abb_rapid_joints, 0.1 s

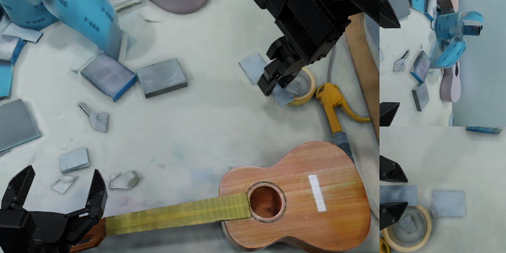R joints -83 -24 80 -53 -99 81 -18, 546 -169 65, 7 7 -100, 45 -89 -3, 33. L joints 46 13 7 -147 13 24 0, 370 233 140, 95 -12 -29, -13 -99 0, 108. Camera 133 39 781, 42 -3 -91, -6 -100 0
T_ROB_R: MoveAbsJ [-82.9,-23.8,80.5,-52.9,-99.3,81.0,-17.7], vmax, fine, tool0;
T_ROB_R: g_MoveTo 33.1;
T_ROB_L: MoveAbsJ [46.0,13.3,6.6,-146.9,13.4,23.8,-0.4], vmax, fine, tool0;
T_ROB_L: g_MoveTo 108.0;

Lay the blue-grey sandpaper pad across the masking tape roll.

T_ROB_R: MoveAbsJ [-86.8,-24.1,88.1,-54.4,-93.9,79.1,-7.6], vmax, fine, tool0;
T_ROB_R: g_MoveTo 0.0;
